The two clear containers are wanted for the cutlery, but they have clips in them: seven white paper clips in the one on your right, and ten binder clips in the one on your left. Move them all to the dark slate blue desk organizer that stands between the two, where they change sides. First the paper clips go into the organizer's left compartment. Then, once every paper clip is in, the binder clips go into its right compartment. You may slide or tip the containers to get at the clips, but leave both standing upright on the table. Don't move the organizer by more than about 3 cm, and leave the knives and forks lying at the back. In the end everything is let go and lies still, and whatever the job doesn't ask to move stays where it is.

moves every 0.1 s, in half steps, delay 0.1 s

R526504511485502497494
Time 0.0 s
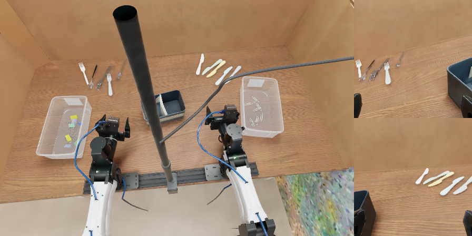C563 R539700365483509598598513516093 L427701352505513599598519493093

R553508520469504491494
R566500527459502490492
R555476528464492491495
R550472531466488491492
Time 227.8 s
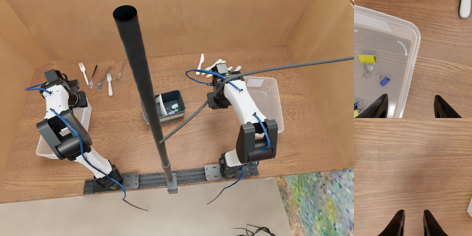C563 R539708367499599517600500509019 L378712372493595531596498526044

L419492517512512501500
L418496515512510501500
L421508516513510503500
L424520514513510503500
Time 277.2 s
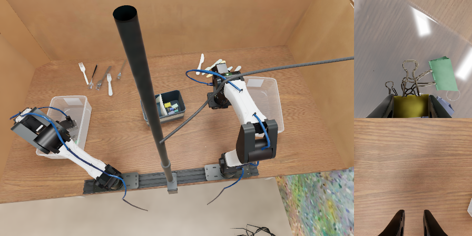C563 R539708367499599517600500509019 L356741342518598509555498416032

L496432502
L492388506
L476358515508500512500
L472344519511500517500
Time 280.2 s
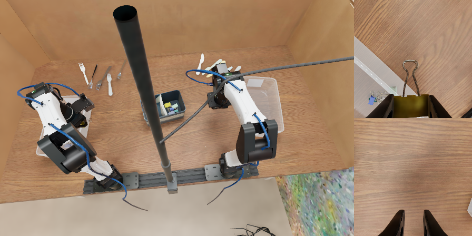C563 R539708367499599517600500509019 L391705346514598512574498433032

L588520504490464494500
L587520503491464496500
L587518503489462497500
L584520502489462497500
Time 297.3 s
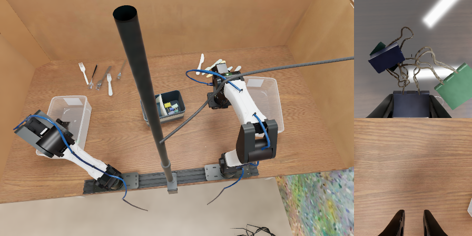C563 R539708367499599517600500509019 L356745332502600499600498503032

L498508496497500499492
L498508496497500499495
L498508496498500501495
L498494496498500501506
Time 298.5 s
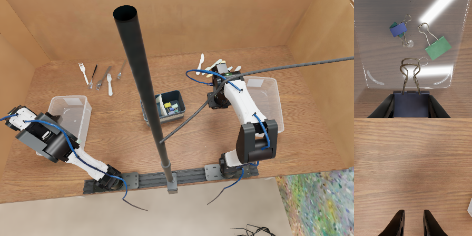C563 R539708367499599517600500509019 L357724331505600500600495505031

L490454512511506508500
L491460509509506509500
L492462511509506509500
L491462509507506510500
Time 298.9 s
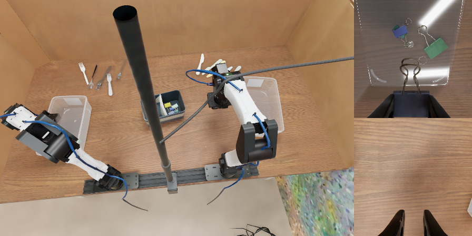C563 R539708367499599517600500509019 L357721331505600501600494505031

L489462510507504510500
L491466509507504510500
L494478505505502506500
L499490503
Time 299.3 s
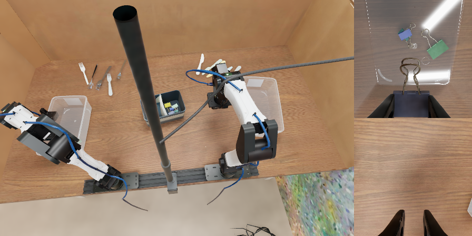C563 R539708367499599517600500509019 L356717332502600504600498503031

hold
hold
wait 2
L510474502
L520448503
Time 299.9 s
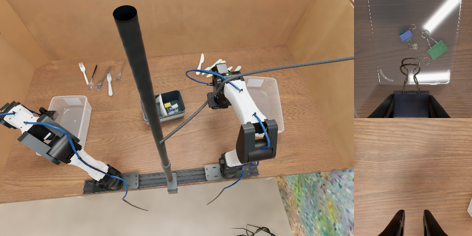C563 R539708367499599517600500509019 L356716332502600505600498503031

L539442511
L555450519504496507500
L577474523503494505500
L591496519499492503500
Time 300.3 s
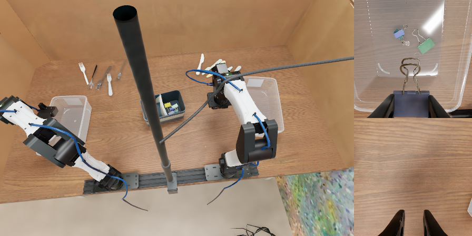C563 R539708367499599517600500509019 L361706333499600507600501502031

L598516511495490496500
L594520508494486496500
L591520507495486498500
L589518506494484501500
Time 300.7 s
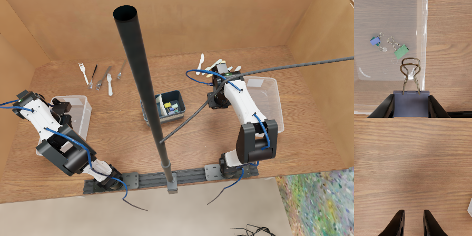C563 R539708367499599517600500509019 L377705337499600508600501502031

L586518505494484501500
L584520506494484501500
L581522505494484501500
L583520504493482504500
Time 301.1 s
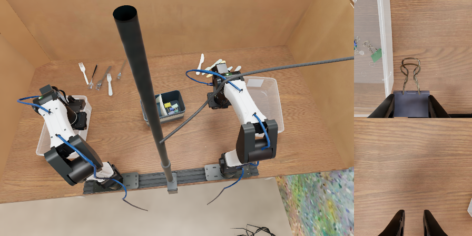C563 R539708367499599517600500509019 L392704340498600509600501504031

L582520503493482504500
L580520502493480504500
L579522500493480504500
L579522500491480505500
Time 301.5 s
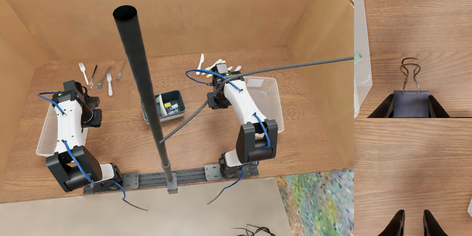C563 R539708367499599517600500509019 L407704343498599510600502505031

L576522499492478506500
L576520499492478506500
L575520497493478508500
L572522499493478508500
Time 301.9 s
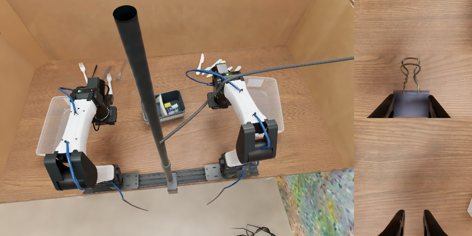C563 R539708367499599517600500509019 L422704345497599510600502507031

L572522504493478508500
L572520508492478511500
L571514515495480512500
L571510520498480510500
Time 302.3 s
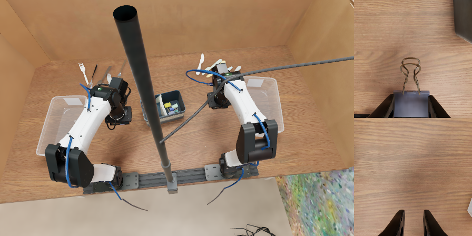C563 R539708367499599517600500509019 L436705346496600508599504510031

L574512521499480512500
L573512519499482512500
L573514523499482512500
L572512526499482512500
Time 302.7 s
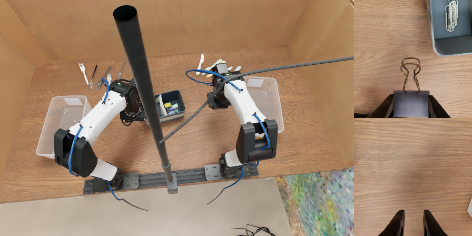C563 R539708367499599517600500509019 L450705349494600508599505514031

L572514526499482512500
L572516530502484513500
L573516532502486513500
L570516536502486513500
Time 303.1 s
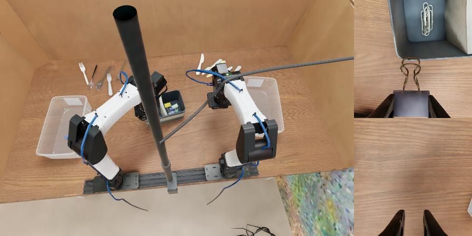C563 R539708367499599517600500509019 L464705353493599507598506518031

L567518542502486513500
L565520548502488513500
L555522559502490513500
L545524567500490513500
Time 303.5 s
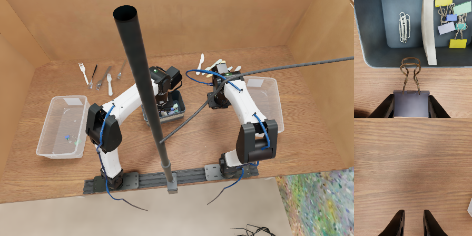C563 R539708367499599517600500509019 L476704361491599507597507523031

L533528577504490512500
L523532585509492509500
L515534582509492509500
L504550579505492511500
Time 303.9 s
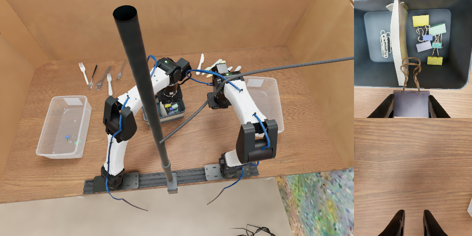C563 R539708367499599517600500509019 L484705373492599510597506525031

L500568574502492513500
L497592551493496517500
L493606530488498520500
L489584514491500518500
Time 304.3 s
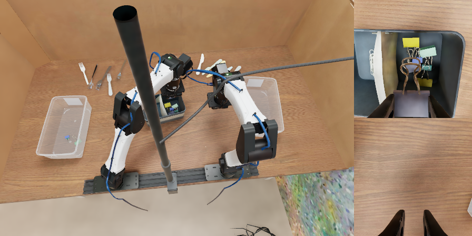C563 R539708367499599517600500509019 L486712382490599509596507529031

L489578510496500513500
L489574510499500512500
L481582498496500513500
L479580495494500514500
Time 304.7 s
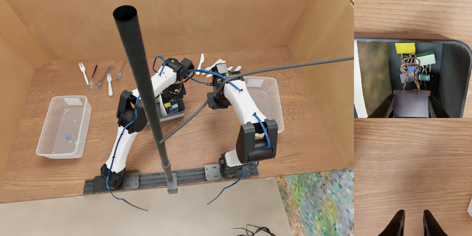C563 R539708367499599517600500509019 L487721384489599509596508528031

L477572494494500514500
L480564497496500513500
L479558495496500513500
L479554495496500513500
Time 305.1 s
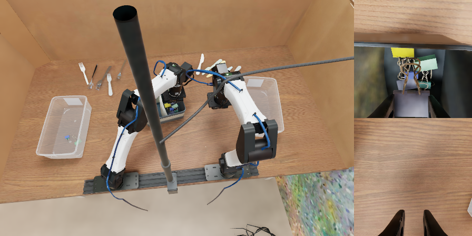C563 R539708367499599517600500509019 L487726384489599508596508528031

L479556495496500513500
L479556495496500513500
L478558493496500513500
L478556493494500514500
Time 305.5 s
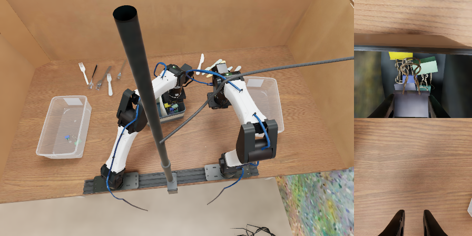C563 R539708367499599517600500509019 L487729385489599509596508528031

L477550494494500514500
L479546495496500513500
L478546493496500513500
L478546493494500514500
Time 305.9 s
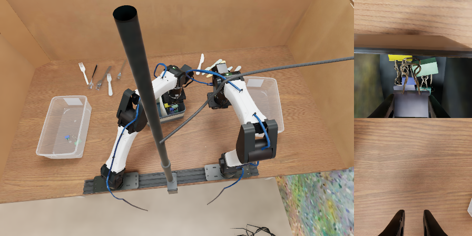C563 R539708367499599517600500509019 L487730385489599509596508528031

L478544493494500514500
L479542495496500513500
L481538494495500512500
L487526496497500508500
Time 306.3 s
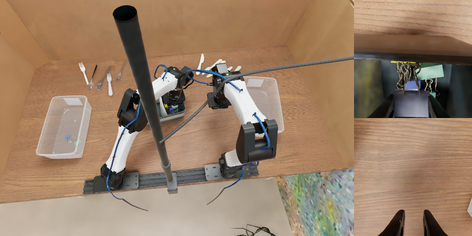C563 R539708367499599517600500509019 L486733384486599507595511528031

L493512499
hold
hold
hold
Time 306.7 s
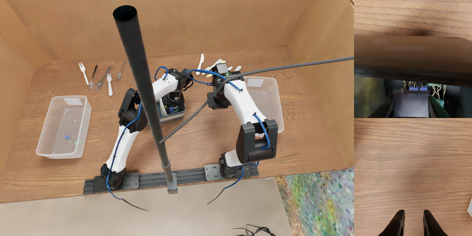C563 R539708367499599517600500509019 L484735384483598507595514528031

hold
L502500499500500500514
L502498499500500500508
hold
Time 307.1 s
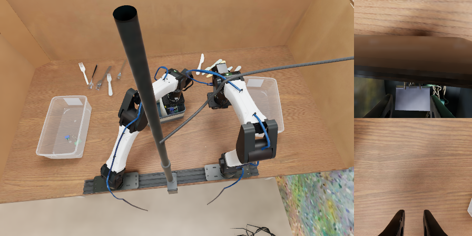C563 R539708367499599517600500509019 L484735384483598507595514528039

hold
hold
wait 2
L500454500
L500410500
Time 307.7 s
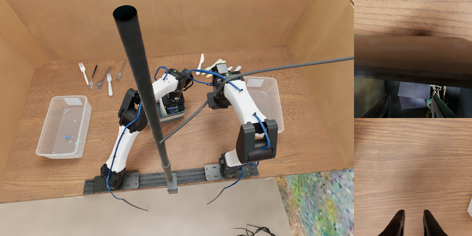C563 R539708367499599517600500509019 L484735383482598506595515528039

L508388512506500495500
L514388518513500491500
L493404508513498491500
L475408499513498491500
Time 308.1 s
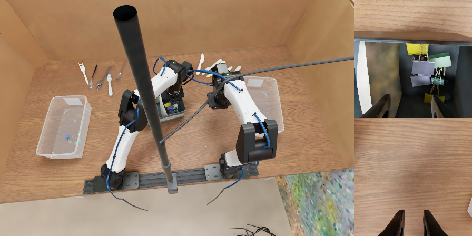C563 R539708367499599517600500509019 L483722383482598505595516528039

L450414490510498493500
L427416481506496495500
L417438475504498495500
L416458471504498495500
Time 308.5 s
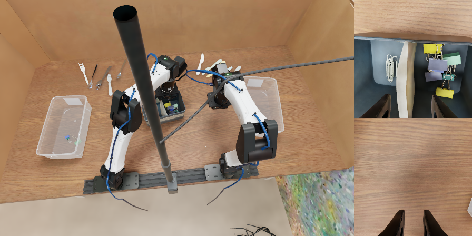C563 R539708367499599517600500509019 L475714381483598506594515530039

L418468472504500495500
L419468474508500494500
L420468476510500493500
L421468473508500494500
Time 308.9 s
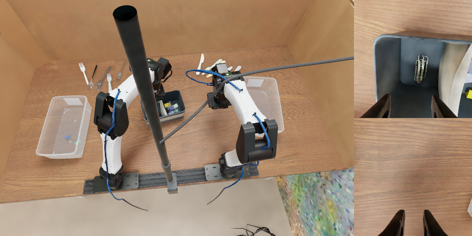C563 R539708367499599517600500509019 L460713377482598505593515533039

L423470472508502494500
L424474474508502494500
L424476474507502492500
L424478474507502492500
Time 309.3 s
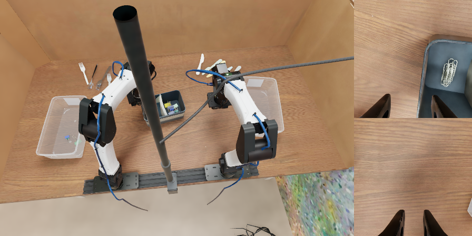C563 R539708367499599517600500509019 L446712373483598505592514536039

L425478473509502491500
L429478471509504491500
L429478471510504493500
L430480473508504494500
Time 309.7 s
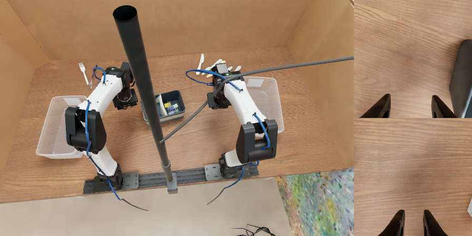C563 R539708367499599517600500509019 L431712368484599506591512539039

L430482473508504494500
L429484476508506494500
L429484476510506493500
L431484475510506493500
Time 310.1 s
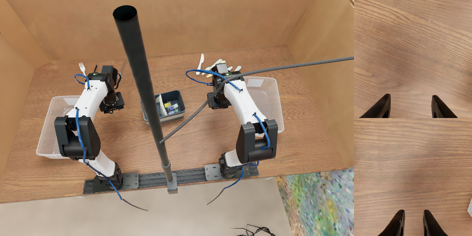C563 R539708367499599517600500509019 L417712364485599507590510541039

L433484474510506493500
L434484476510506493500
L433484478510508493500
L433484478511508495500
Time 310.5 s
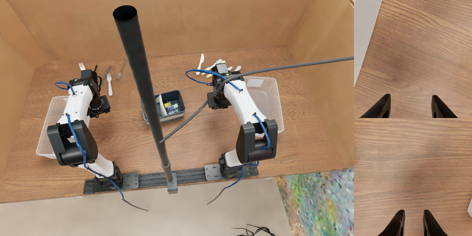C563 R539708367499599517600500509019 L403712359487599508589508544039

L433484478511508495500
L435484479511508495500
L434484480512508496500
L433484483512508496500
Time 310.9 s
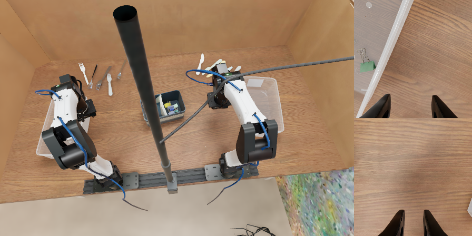C563 R539708367499599517600500509019 L389712354489599508588506546039

L432484486512508496500
L428484492512508496495
L425484498513508498495
L421482500515506499500
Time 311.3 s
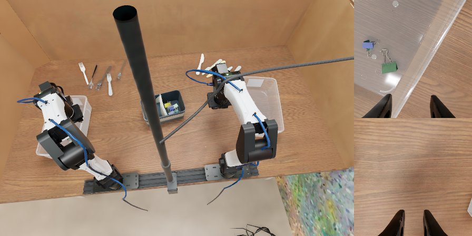C563 R539708367499599517600500509019 L377712348491599508588504548036

L421484500515506499500
L421486500513506500500
L424500501513506500500
L427510502513506500500
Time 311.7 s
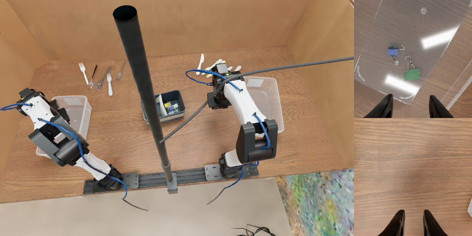C563 R539708367499599517600500509019 L363713345492599510587502550035

L444530504513506500500
L460542509512508501500
L483532511511508499500
L505540504506506495500
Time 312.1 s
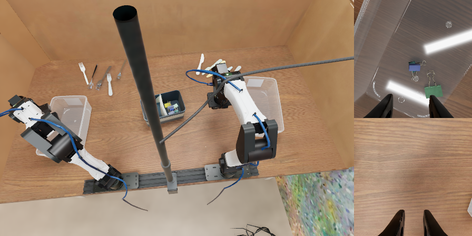C563 R539708367499599517600500509019 L353719344490599513587502550035

L508540507506504495500
L508540507506504495500
L510538506504504495500
L509530504504502495500
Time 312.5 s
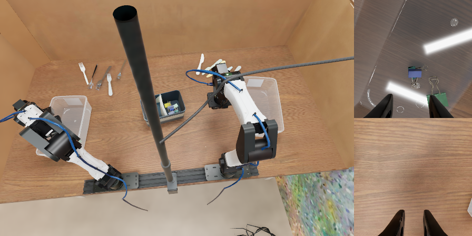C563 R539708367499599517600500509019 L352726344490599514588502548035

L507524505504502495500
L505520506505502497500
L505518506505502497500
L507516505504502495500
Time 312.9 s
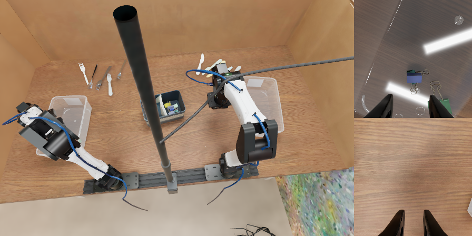C563 R539708367499599517600500509019 L353730344491599514588502548035

L507516505504502495500
L507514505505502497500
L507510505505502497500
L507504505505502497500
